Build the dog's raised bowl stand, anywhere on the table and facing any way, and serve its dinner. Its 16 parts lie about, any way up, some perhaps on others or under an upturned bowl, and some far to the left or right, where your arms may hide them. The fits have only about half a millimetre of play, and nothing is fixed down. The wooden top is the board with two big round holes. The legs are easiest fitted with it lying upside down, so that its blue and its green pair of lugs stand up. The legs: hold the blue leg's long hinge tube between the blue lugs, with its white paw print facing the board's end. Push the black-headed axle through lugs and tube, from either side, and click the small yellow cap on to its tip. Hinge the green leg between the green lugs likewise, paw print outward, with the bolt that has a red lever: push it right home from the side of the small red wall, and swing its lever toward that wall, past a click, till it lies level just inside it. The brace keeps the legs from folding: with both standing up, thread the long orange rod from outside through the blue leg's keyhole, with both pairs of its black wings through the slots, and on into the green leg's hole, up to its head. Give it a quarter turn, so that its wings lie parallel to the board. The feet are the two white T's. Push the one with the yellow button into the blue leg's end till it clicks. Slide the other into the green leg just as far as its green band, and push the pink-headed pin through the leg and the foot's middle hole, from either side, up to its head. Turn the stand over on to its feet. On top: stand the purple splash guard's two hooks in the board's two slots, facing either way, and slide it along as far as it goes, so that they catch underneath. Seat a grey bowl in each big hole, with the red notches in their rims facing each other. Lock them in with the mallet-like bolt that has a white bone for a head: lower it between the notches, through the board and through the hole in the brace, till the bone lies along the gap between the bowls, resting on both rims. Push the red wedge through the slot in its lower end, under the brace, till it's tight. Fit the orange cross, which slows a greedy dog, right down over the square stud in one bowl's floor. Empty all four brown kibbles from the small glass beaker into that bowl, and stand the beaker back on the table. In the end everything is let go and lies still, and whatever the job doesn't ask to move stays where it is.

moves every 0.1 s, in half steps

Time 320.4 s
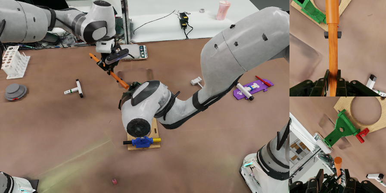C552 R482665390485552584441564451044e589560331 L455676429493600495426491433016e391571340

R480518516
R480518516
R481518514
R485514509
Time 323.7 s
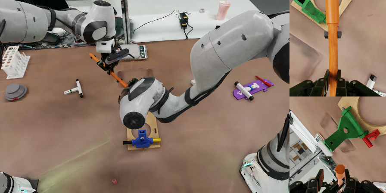C552 R481671401489551585443567453044e584565336 L456676429493600495426491433016e391571340

R465534527495498504500
R466532526495498504500
R467530524495496504500
R468530522495496504500
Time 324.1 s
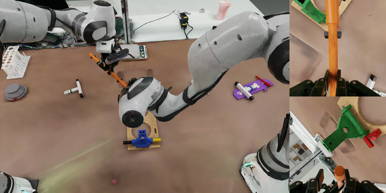C552 R480672403489551585443567453044e583566337 L456676429493600495426491433016e391571340

R471530522495496504500
R472528520495496504500
R471528519497496505500
R470526516497498505500
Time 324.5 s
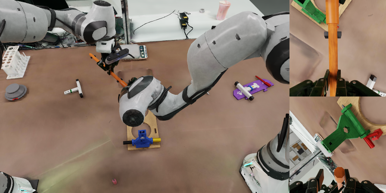C552 R480673405489551585443567452044e583566338 L456676429493600495426492433016e391571340

R471526515497498505500
R472524513495498504500
R472524513495498504500
R472524513495498504500
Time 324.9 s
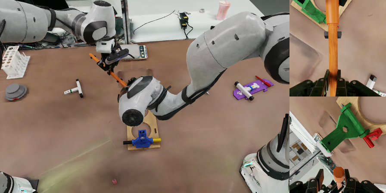C552 R480673405489551585443567452044e583567338 L456676429493600495426491433016e391571340

R475522512
R483518508
R491510503
R496502499
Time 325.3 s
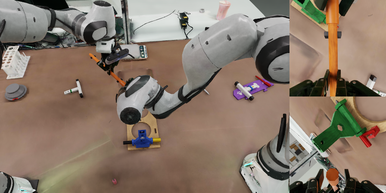C552 R477677407488553584443565450044e580569341 L456676429493600495426491433016e391571340

R501494496
R503492495
R503492495
R505492496
R505492496
